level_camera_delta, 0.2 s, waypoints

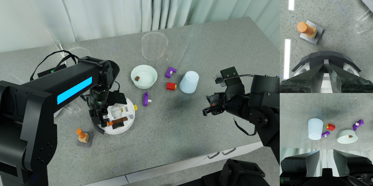R 243 502 292, -25 70 67, -94 0 -35, 28. L -158 608 276, -24 97 -7, -32 -1 95, 8. Camera 713, 1 85 52, 100 -1 0

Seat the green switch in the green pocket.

R500500500500500500501 L498500501502501495492
